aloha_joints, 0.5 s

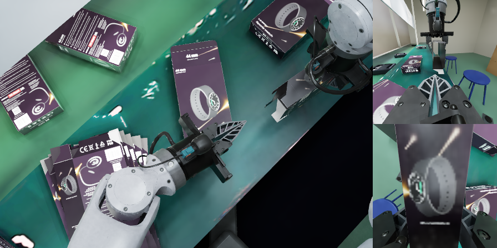R joints -71 18 36 -119 17 21 49, 217 -408 112, -1 0 -100, 99 -16 -1, 41. L joints 51 -70 -6 -81 -37 -9 -32, 259 -223 104, -16 -97 -20, -99 16 0, 0. Camera 171 9 983, 18 -18 -97, -70 -71 0
[0.891, -1.221, -0.102, -1.415, -0.649, -0.150, -0.552, 0.00, -1.245, 0.312, 0.620, -2.079, 0.301, 0.367, 0.852, 0.50]

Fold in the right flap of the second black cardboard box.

[0.900, -1.260, -0.092, -1.381, -0.636, -0.153, -0.538, 0.00, -1.215, 0.347, 0.669, -2.120, 0.327, 0.395, 0.904, 0.00]
